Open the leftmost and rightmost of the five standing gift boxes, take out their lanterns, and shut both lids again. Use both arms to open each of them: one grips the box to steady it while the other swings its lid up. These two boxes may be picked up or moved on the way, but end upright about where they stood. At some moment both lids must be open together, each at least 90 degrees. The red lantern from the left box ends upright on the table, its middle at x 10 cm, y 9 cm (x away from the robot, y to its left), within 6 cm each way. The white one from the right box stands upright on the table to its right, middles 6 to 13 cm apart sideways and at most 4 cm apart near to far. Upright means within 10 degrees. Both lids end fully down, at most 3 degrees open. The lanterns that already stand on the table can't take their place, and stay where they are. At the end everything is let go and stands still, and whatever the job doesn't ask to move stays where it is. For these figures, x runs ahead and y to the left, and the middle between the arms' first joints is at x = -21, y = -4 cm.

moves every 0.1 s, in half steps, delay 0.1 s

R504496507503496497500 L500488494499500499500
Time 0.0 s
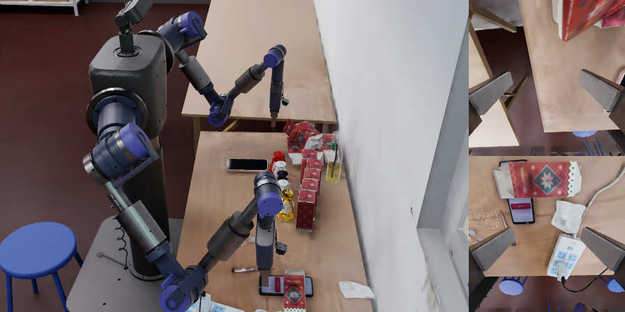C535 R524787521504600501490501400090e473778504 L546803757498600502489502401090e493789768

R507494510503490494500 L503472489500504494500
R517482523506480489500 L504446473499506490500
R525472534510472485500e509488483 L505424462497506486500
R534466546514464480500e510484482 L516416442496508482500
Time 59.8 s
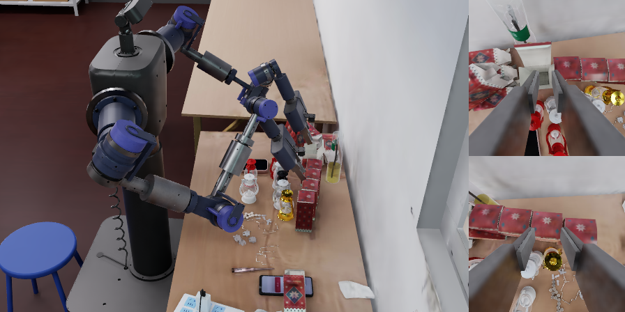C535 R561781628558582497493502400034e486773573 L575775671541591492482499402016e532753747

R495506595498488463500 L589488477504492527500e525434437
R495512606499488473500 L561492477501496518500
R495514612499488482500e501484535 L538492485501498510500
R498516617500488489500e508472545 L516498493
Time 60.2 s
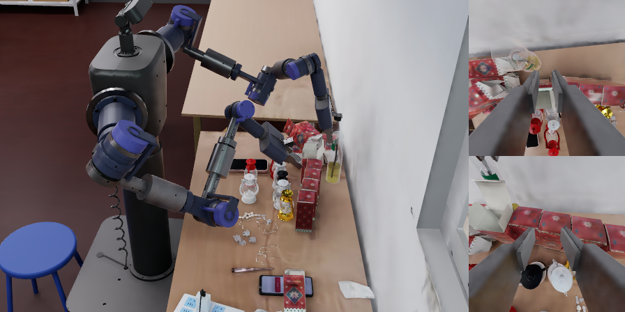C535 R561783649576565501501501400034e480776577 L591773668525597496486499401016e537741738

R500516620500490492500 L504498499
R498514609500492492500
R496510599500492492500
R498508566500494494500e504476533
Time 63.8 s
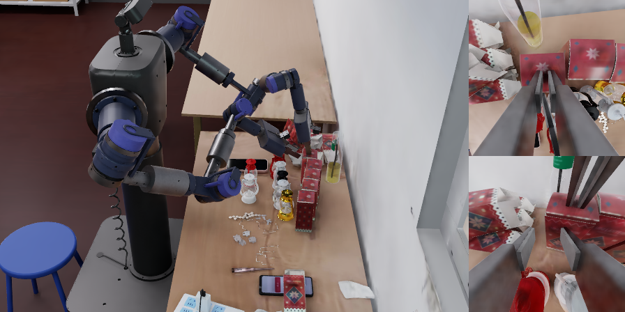C535 R563795681580559511513501401034e481768590 L573789673523597496486499401007e528758745

L500504500
hold
L500504500
L500506500
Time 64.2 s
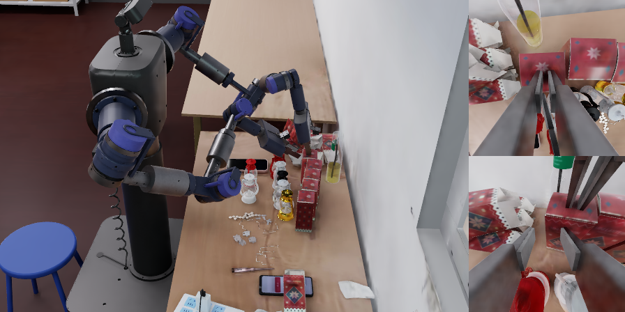C535 R563795681580559511513501401034e481768590 L573790673523597496486499401007e528759745

L500506500
L500504500
L500500500
L500500500
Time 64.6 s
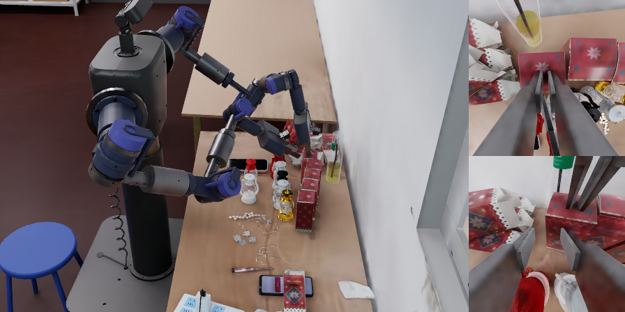C535 R563795681580559511513501401034e481768590 L573790673524597496486499401007e527759745

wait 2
R497492500500498500507 L500496500500500500532
R496486499500498500507 L500494500500500500532
R490470487499500501500 L500486500500500500516
R486458477499500504500 L501478501
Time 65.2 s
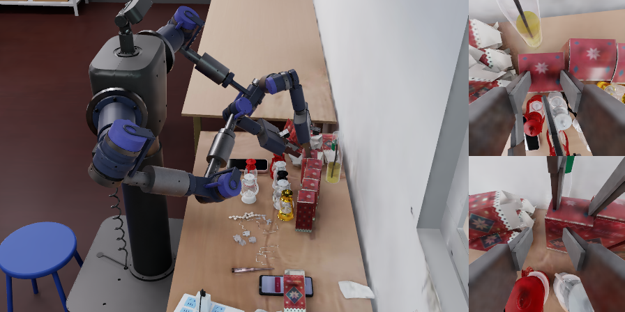C535 R563792681580558511513501401040e482768589 L573790673524597496486499401040e528759745

R483454452500500508500 L500470500
R482454428500500511500 L499468501
R484460407497500514500 L497466506499502496500
R484466395497500517500 L497464511499504493500
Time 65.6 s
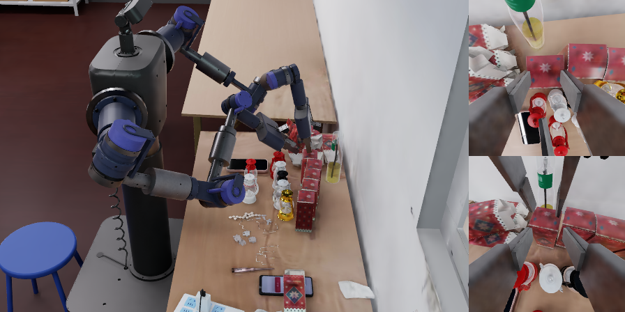C535 R559782669577563511514500401040e485769583 L573784674524597496486499401040e529757745

R485464391498500516500 L493464521499506490500
R483464391498500516500 L488464525499506487500
R483466391497500517500 L488464528497508486500
R484466392498498518500 L490464530497508486500
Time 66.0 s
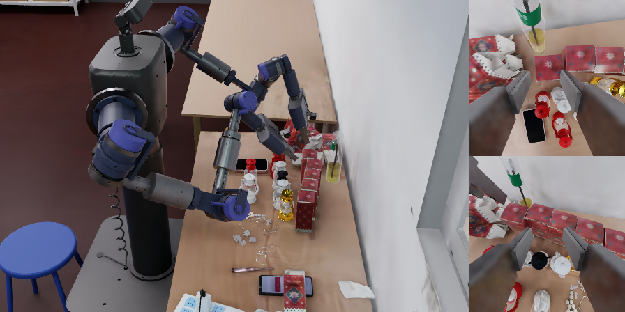C535 R556775647568572510514500401040e490770571 L571776678531595493481499402040e530756748

R487468404498498516500 L490468527499506487500
R488472414498500513500 L490472524497506489500e493512515
R492480441498500510500e502502487 L494480517497506491500e491512508
R496488462e494504500 L496490510
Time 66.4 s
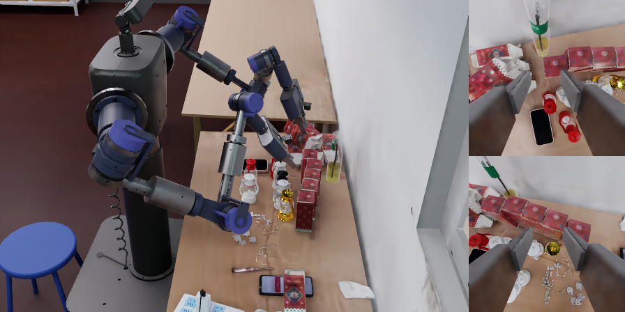C535 R553769627560580509516500401040e493770563 L569770683539591490476499403040e529757752

R496496484 L497494506
R499498496
hold
hold
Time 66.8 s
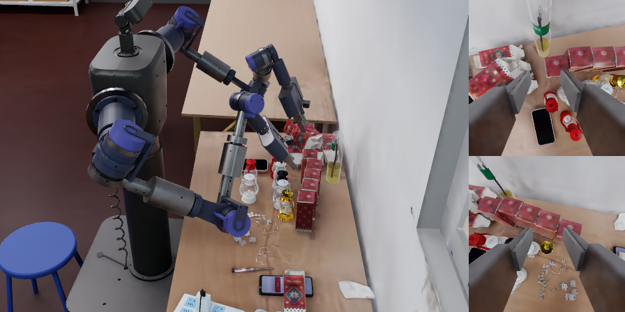C535 R552767624559580509515500401040e493770562 L568769684540591489476499403040e529758753

hold
hold
hold
hold
